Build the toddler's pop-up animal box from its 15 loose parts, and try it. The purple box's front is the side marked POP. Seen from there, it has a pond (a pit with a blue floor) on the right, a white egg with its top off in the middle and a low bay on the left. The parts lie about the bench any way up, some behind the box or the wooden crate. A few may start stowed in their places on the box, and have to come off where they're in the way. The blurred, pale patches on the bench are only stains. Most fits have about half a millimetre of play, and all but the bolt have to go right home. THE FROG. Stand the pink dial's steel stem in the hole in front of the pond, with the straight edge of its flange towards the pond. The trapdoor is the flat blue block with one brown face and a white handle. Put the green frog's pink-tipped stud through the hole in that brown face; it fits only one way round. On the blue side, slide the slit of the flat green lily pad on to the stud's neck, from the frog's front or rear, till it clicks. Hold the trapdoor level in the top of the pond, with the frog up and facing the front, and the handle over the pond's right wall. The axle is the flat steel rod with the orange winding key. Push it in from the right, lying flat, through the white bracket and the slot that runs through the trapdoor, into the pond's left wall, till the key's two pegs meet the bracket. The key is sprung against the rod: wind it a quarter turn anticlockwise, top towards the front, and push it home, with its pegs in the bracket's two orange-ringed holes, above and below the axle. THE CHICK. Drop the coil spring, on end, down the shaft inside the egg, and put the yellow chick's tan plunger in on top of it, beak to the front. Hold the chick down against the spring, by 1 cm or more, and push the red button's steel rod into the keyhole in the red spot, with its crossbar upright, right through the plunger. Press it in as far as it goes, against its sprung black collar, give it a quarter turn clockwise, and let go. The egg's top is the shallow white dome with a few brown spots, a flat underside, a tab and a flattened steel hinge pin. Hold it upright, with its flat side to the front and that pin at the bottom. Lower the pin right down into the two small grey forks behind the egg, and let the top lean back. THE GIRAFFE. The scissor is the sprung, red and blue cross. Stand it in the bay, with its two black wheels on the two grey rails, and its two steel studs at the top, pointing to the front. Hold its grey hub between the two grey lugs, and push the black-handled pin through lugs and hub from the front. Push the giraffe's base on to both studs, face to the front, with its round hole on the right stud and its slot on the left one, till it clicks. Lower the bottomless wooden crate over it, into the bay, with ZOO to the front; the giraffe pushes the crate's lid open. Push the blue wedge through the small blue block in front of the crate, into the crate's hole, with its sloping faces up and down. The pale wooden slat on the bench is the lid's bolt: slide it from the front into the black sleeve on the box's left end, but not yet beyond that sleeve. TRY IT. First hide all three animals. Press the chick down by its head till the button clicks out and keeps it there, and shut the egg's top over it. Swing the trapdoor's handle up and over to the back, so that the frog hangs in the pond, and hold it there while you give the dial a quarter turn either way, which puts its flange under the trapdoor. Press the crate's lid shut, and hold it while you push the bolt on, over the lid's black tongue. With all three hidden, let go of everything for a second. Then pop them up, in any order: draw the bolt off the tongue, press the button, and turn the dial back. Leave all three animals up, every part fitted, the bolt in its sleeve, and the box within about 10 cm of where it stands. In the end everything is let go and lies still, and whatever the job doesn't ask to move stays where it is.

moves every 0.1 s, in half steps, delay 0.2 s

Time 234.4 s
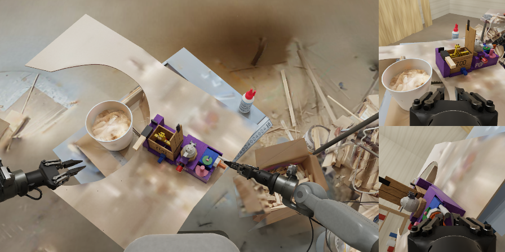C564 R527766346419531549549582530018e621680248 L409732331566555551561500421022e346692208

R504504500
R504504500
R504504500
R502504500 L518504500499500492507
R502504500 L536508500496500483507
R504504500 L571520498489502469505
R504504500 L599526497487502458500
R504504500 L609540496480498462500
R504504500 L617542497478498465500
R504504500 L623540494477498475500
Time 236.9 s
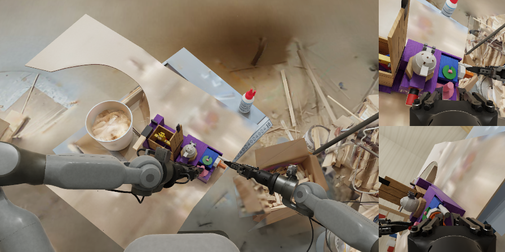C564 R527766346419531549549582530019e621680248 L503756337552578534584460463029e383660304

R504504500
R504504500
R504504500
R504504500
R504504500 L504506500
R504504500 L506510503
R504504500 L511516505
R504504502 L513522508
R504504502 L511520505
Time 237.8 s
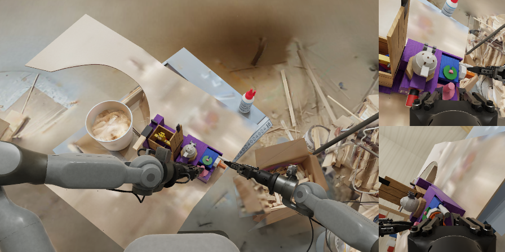C564 R527766346419531549549582530019e621680248 L504758337552578534584460463029e384661305

R504504500 L507514505498498502500
R504502500 L506506505500498502481
R504502500 L502500502500500500481e498512502
R504502500 L502498500500500500487e494512499
R504502502 L500500500500500500491
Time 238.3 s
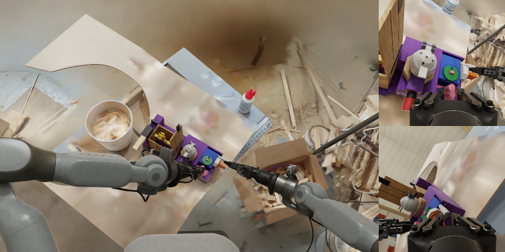C564 R527766346419531549549582530019e621680248 L506761338551579534584461464023e387662307

R504502502 L500500500500500500491
R504502500 L500500500500500500491
R504502500
R504502502
R504502502
R504502502
R504502502
R504502500
R504502500
R504502502
R504502502 L500502500506510503490
R504502502 L500502500511522507490
R504502502 L500502500521544512490
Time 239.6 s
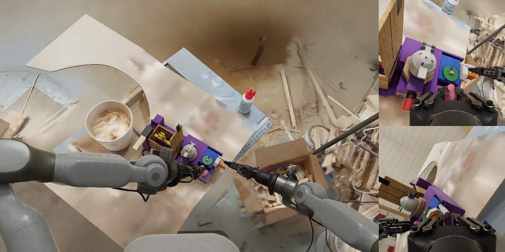C564 R527766346419531549549582530019e621680248 L506761339552578534584461462020e386663307

R504502500 L498502502530560518490
R504502500 L498502502536568520490
L498502500540574521492
L496502500542576519493
L496502502542574519494e520468500
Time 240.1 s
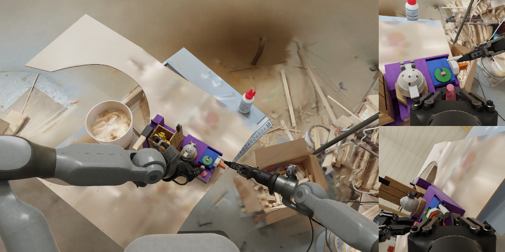C564 R527766346419531549549582530019e621680248 L507761338557578527556487418017e389657307

L496502502542574517495e520472500
L496502502543574515505
L496502502541570513500
L496502502537566510490
L496502502527548507492
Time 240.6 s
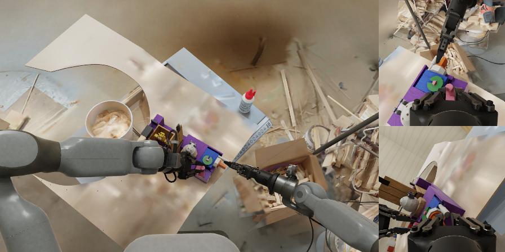C564 R527767346419531549549582530019e621680248 L507761337561577517495526403018e394649307

L496502504517530506491e502500500
L496502504508514503491e496508502
L498502502
L498504502
L496504502
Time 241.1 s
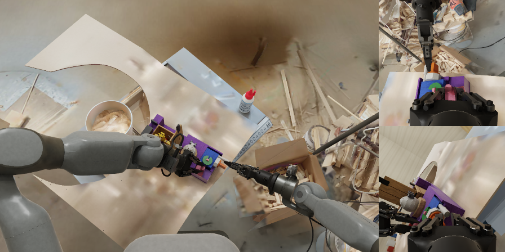C564 R527767346419531549549582530019e621680248 L507761337563577510458544420020e398645306

L496502504
L496502502
L496504502
L498502502
hold
L500502500
L500502500500500500514
L498502500500500500508
L500500500500500500505
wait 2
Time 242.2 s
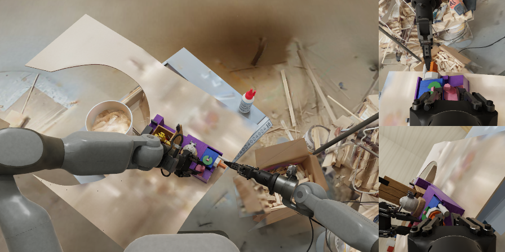C564 R527767346419531549550582530019e621680248 L507762337562578510458544420029e397645306

hold
R502496502 L498492500
R504494500 L492486499
R515484496502500498500 L478468496496498500500
R523474491 L467456492494496497500
R519442492513492493500 L442448493485486490500e417496452
R511418495519484488500 L421448487475476487500e395508436
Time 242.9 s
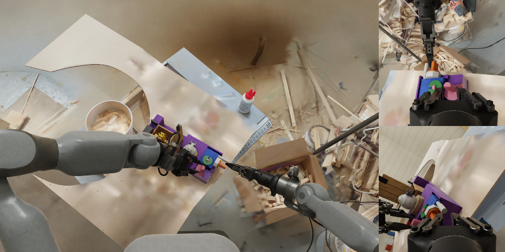C564 R529767344419533549551581529019e622680245 L504757337563577510460543419028e393644303

R479392512528478481482 L403450487468468484500
R447384522533476474482 L393452484464464482500
R408386528531478473491 L386464493466456478500
R386400527527480475500 L385470499468450478500
R367422519521482478500 L382484507472442479500e398568370
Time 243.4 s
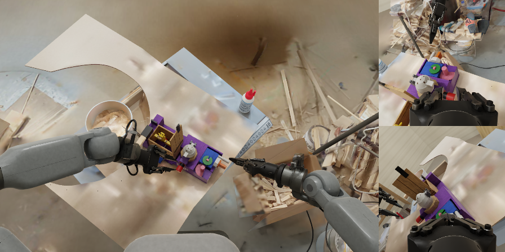C564 R527750345420542543560563549000e622681236 L480744335571570509489523403028e367647284

R361436518516486480500 L385490517478434479500e408584357
R359460514508490483500 L397504522485432476500
R360476512504494486500 L408510528493432477500
R387490501503496490500 L439534537506438479500
R414492494503494494500 L473548545520448482500
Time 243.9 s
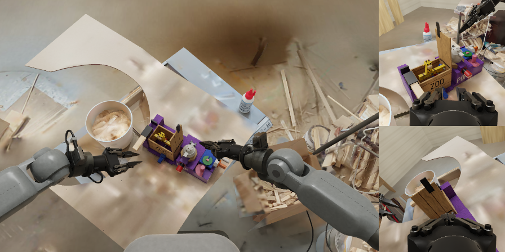C564 R502737353426551544567545559000e620676255 L453741340572560535542502409028e345663253

R453496491 L493554525515466488500
R475494491 L505548513511478493500
R489494493 L506526505506490497500
R491492495 L507514493
R491492495
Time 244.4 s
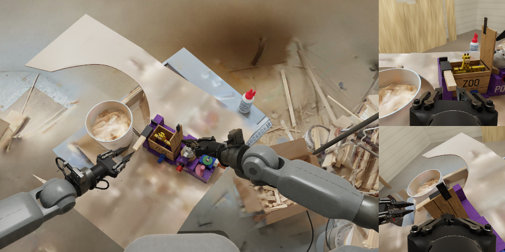C564 R487737354429555544569540560000e614671271 L443751351557543570577504436028e343671249

R491492495
R493494495
R494496495
R496498498
hold
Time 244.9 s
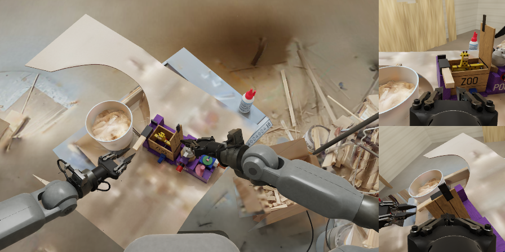C564 R486737354429555544568541561000e614670271 L443752351557543570577503436028e343671250

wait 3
R491500505
R483500510
R467506520
R455512527
R446522528
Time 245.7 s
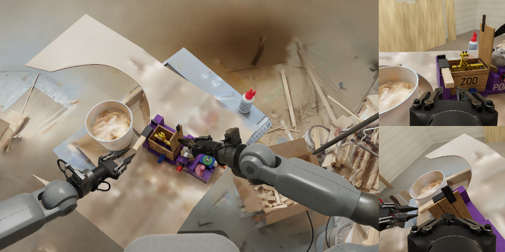C564 R483736355428554544568541561000e612670275 L443752350557543570577503436028e343671250

R444530528
R449542524
R455550521
R466558516
R473562511
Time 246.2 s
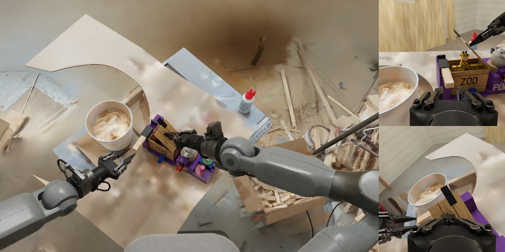C564 R471742363428554544568541561000e603669289 L443752350557543570577503436028e343671250

R483554504
R492542499
R498524500
R500514498
R502508498
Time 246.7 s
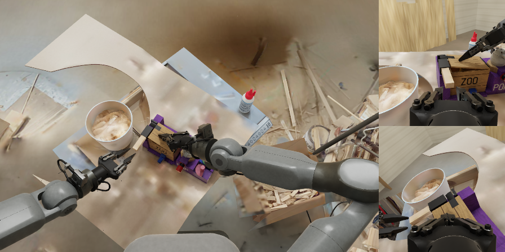C564 R465751366428554544568541561000e596673297 L443752350557543570577503436028e343671250

R502508498
R502508498
R502508498
R502506498
R502504498
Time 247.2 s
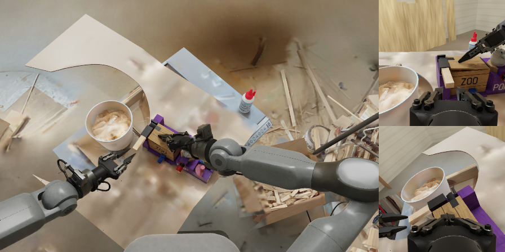C564 R465752366428554544568541561000e596673297 L443752350557543570577503436028e343671250

hold
hold
R502504500
R502508500
R500508500
R500508502
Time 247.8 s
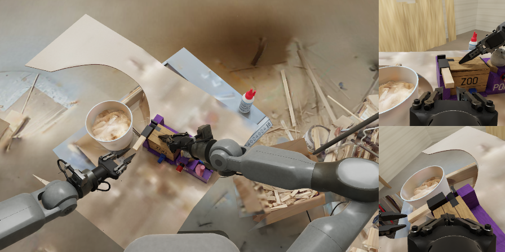C564 R465753365428555544568541561000e596673297 L443752350557543570577503436028e343671250

R500508502
R500508500
R502508500
R502508498
R502508498
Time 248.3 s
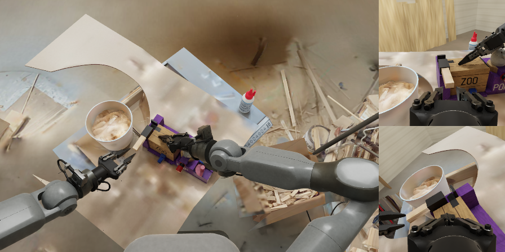C564 R465754366428554544568541561000e596674297 L443752350557543570577503436028e343671250

R502508498
R502508498
R502508498
R502508498
R502508498
R502508498 L500500498500500500472
R502508498 L500500498500500500472
R502508498 L500500498500500500484
R502508498
R502508498
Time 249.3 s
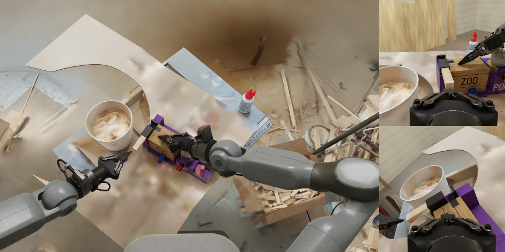C564 R465754366428554544568541561000e596674297 L443752350557543570577503436000e343671250

R502508498
R502508498
R502508498
R502508498
R502508498
R502508498 L502500504
R502508498 L503500506
R502508498 L505500511
R502508498 L503500510
R502508498 L503500510
R502508498 L503500512
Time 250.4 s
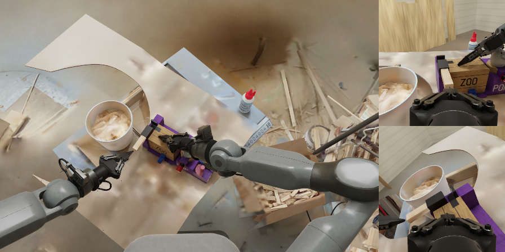C564 R465754366428554544568541561000e596674297 L445752351557543570577503436000e344671252

R502508498 L505500513
R502508498 L505500511
R502508498 L503500510
R502508498 L503500510
R502508498 L503500512
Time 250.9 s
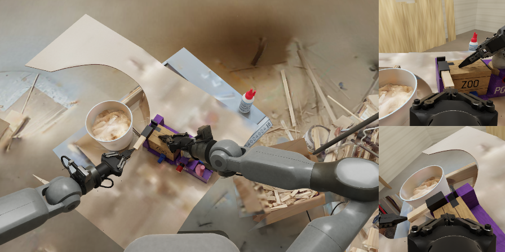C564 R465754366428554544568541561000e596674297 L446752353557543570577503436000e345670255

R502508498 L505500511
R502508498 L503500512
R502508498 L505500511
R502508498 L503500512
R502508498 L505500511
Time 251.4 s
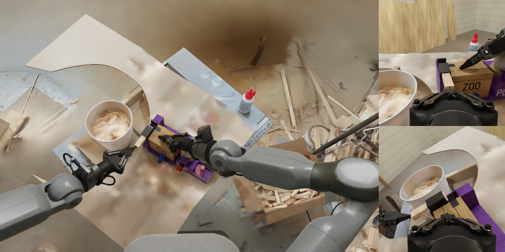C564 R465754366428554544568541561000e596674297 L447752355557543570577503436000e346669259

R502508498 L503500510
R502508498 L505500511
R502508498 L505500513
R502508498 L503500510
R502508498 L501500510
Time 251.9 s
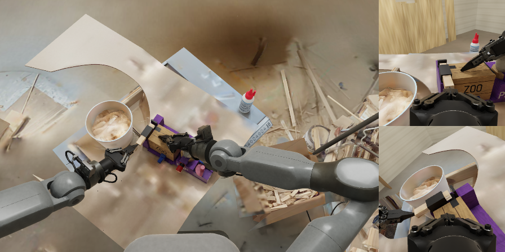C564 R465754366428554544568541561000e596674297 L448752358557543570577503436000e347668262

R502508498 L503500510
R502508498 L505498511
R502508498 L505498511
R502508498 L503500510
R502508498 L500500500
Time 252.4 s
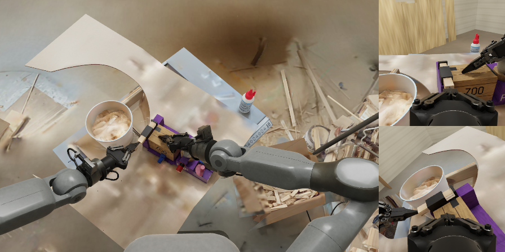C564 R465754366428554544568541561000e596674297 L449752359557543570577503436000e348668264

R502508498 L500500500500500500500
R502508498
R502508498
R502508498
R502508498
R502508498
R502508498
R502500498 L493494491
R502492498 L486488482
R509470495 L483484476
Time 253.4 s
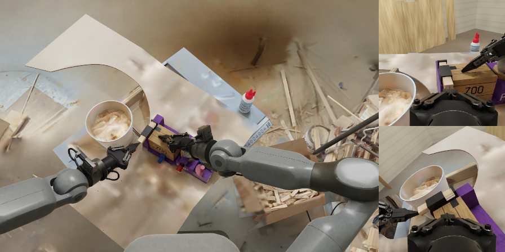C564 R465754366428554544568541561000e596673297 L449753359557544570577503436000e348668264

R515450492 L485484474
R536426484 L492490483
R558414472 L501496494
R572410468504502504500
R578412467506502505500
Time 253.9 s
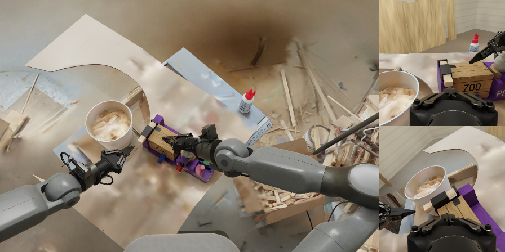C564 R471746361429556542568541561000e601670291 L446750355557544570577503436000e345669255

R563432477504502504500
R544450487
R521472496
R506482503
R500490502
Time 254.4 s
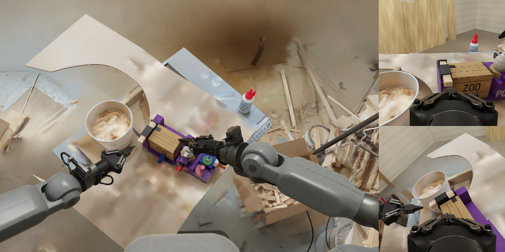C564 R485733353428555542567541561000e614669272 L446750355557544570577503436000e345669255

R498490502
R498490502
R498492502
R498494502
R500494502
R500496502
hold
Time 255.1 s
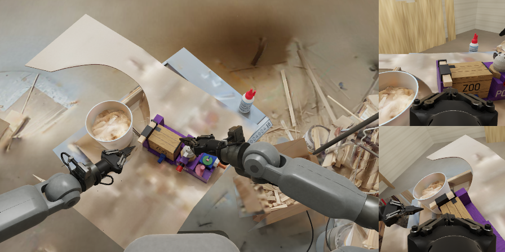C564 R485732353428554543567541561000e614669270 L446750355557544570577503436000e345669255

hold
hold
hold
hold
hold
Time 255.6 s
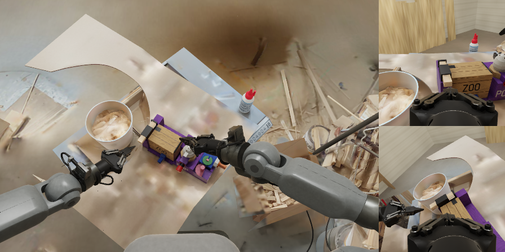C564 R485731354428554543567541561000e614669270 L446750355557544570577503436000e345669255

hold
hold
hold
hold
hold
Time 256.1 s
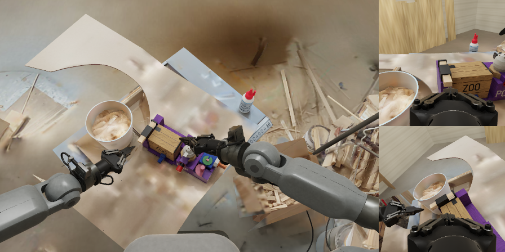C564 R485731354428554543567541561000e614669270 L446750355557544570577503436000e345669255

hold
hold
hold
R515500496502498498500 L505502511511480493529
R531500491506498497500 L512502521520460486529
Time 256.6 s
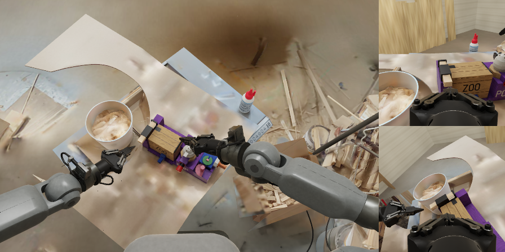C564 R485731354428554543567541561000e614669270 L446750355557544570577503436000e345669255

R567502481511496493500 L521516494507478491523
R592506470513492491500 L515512488498498498506
R614504473515492490500
R622502472517492490500
R624500474517494492500
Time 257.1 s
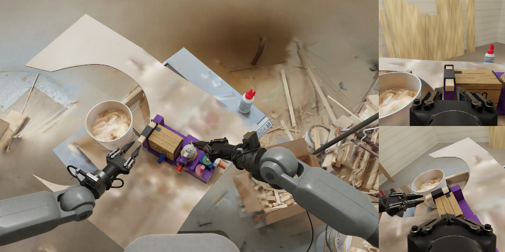C564 R496731350428554543565533568000e619673258 L447750357546534582587503450029e348671264

R624502472517496492500
R626500474519494492500
R626500474519494492500
R621500478517496492500
R611502476515496492500e483510424
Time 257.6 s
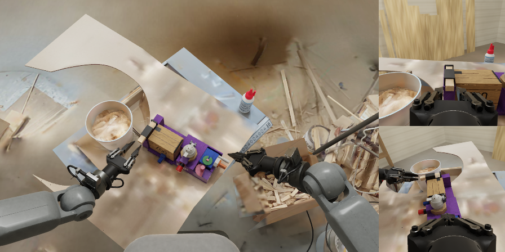C564 R528732340428554544558512581000e621688224 L448750357546534582587503450029e348671264

R582504483511498493500e488496450
R558510486505500494500
R527506493
R512504499
hold
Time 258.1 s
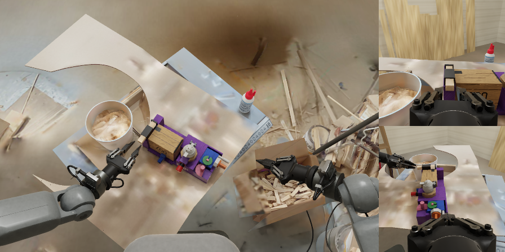C564 R548732335429554546554499584000e618692210 L447750357546534582587503450029e348671264

hold
L502502504
L505504509
L510506517
L511510525
L510508521
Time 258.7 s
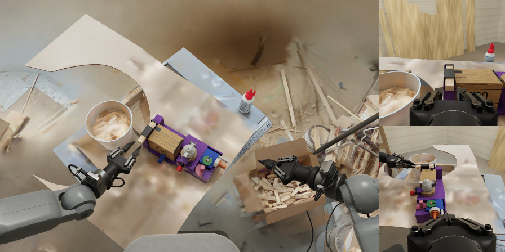C564 R549733335430554546555499584000e618692209 L448751358546534582587503450029e348671266

L506506515
L503502508500498500472
L500500504500498500472
L500498502500500500483
L498498502500500500485
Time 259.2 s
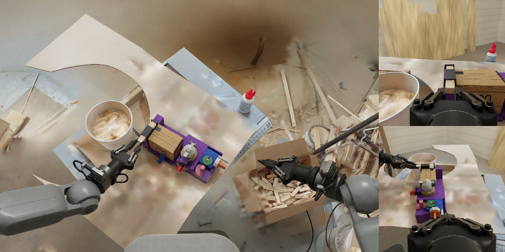C564 R549733335430554546555499584000e618692209 L450753362546535582587503450018e351671271

L498498502500500500485
L498498502500500500485
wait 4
L500500502
L502500500
L498500498
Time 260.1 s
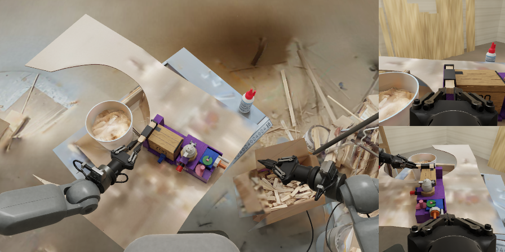C564 R549733335430554546555499584000e618692209 L450753362546535582587502450016e351671271

L497500494
L495500491
L497500494
L497500494
L495500491
L495500489
L495500491
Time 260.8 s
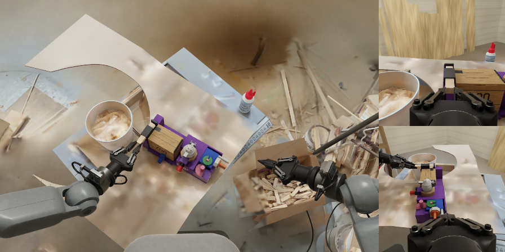C564 R549733335430554546555499584000e618692209 L449753360546535582587502450016e350671269

L495500493
L495500491
L495500491
L497500494
L497500494
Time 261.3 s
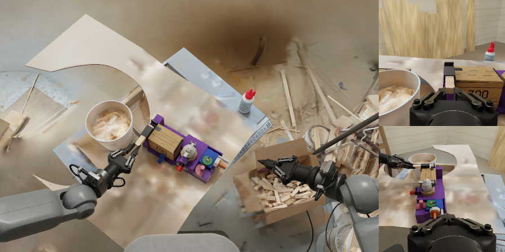C564 R549733335430554546555499584000e618692209 L448753358546535582587502450016e349671267

L495500491
L495500491
L497500494
L498500496
hold
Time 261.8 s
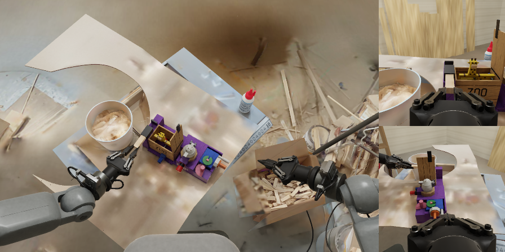C564 R549733335430554546555499584000e618692209 L447752356546535582587502450016e348672264

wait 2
L500500500500500500514
L500500500500500500512
L500500498500500500510
hold
L502502498
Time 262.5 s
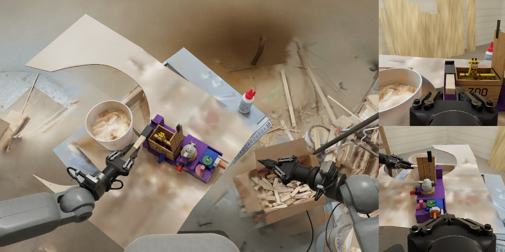C564 R549733335430554546555499584000e618692209 L446752356546534582587502451026e347672264

L504502498
hold
L499498492
L493496487
L488486479
L485476472
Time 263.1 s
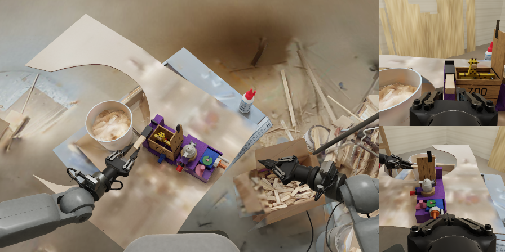C564 R549733335430554546555499584000e618692209 L446752355546535582587502450027e347672262

L489474475
L494474483
L512490479498502502473
L527506473494506503473
L559524458495514509484
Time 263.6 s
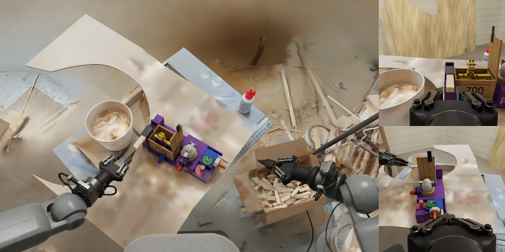C564 R549733335430554546555499584000e618692209 L443748350546535582587503451022e344673253

L580534449498520516500
L605542444511526523500
L612542450523530529500
L616544455529534531500e579538636
L609542466534532534500e587554621
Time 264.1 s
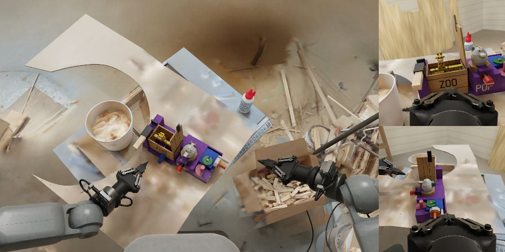C564 R549733335430554546555499584000e618692209 L461754340552539576577519439000e351672270

L577534479525522525500
L554522486516516516500
L522510499509506507500
L508504501
hold
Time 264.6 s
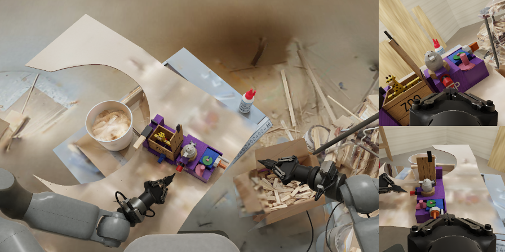C564 R549733335430554546555499584000e618692209 L482761333559535573555548432000e368679294

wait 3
L502500502
L503500506
L505500509
L507500509
L507500507
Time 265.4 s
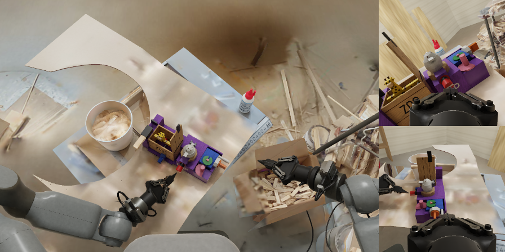C564 R549733335430554546555499584000e618692209 L483762334559534573555549433000e369680296

L505500507
L505500507
L505500511
L503500508
L503498510
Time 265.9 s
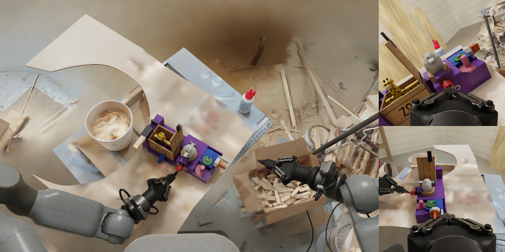C564 R549733335430554546555499584000e618692209 L484762336559534573555549432000e370680297

L505498509
L507498511
L505498509
L503496508
L500500500
